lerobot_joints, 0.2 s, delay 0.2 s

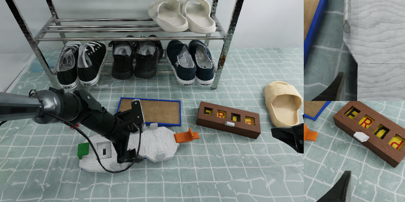R joints -24 55 -34 47 50 -70, 251 -284 184, 66 27 -71, 37 -93 -1, 94. L joints -19 99 -50 -53 37 98, 292 80 44, 11 -50 -86, -98 -18 -2, 94. Camera 2 35 527, 69 0 -72, -1 -100 0
{"right_j1.pos": -23.9, "right_j2.pos": 54.5, "right_j3.pos": -33.7, "right_j4.pos": 47.2, "right_j5.pos": 49.6, "right_j6.pos": -70.5, "right_grip.pos": 98, "left_j1.pos": -18.8, "left_j2.pos": 99.1, "left_j3.pos": -50.5, "left_j4.pos": -53.3, "left_j5.pos": 36.7, "left_j6.pos": 97.9, "left_grip.pos": 99}

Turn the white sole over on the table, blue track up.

{"right_j1.pos": -23.9, "right_j2.pos": 54.5, "right_j3.pos": -33.7, "right_j4.pos": 47.2, "right_j5.pos": 49.6, "right_j6.pos": -70.5, "right_grip.pos": 100, "left_j1.pos": -18.9, "left_j2.pos": 99.9, "left_j3.pos": -50.6, "left_j4.pos": -53.2, "left_j5.pos": 37.0, "left_j6.pos": 97.8, "left_grip.pos": 99}
